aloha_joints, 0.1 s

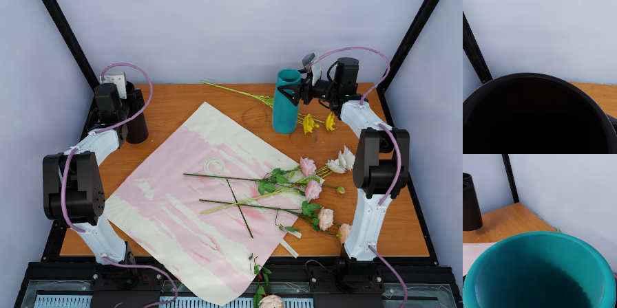R joints 0 119 92 5 -57 -12, 548 -160 237, 49 85 -21, 84 -52 -13, 81. L joints 5 100 64 17 -3 0, 525 361 213, 93 13 -34, 13 -99 -2, 79. Camera -173 -5 959, 53 2 -85, 2 -100 -2
[0.082, 1.749, 1.112, 0.290, -0.047, 0.003, 0.90, -0.006, 2.083, 1.600, 0.093, -0.999, -0.206, 0.92]

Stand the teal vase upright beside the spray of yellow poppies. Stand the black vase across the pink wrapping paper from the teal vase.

[0.101, 1.786, 0.982, 0.668, -0.010, 0.003, 0.77, 0.011, 2.141, 1.579, 0.278, -1.100, -0.238, 0.78]
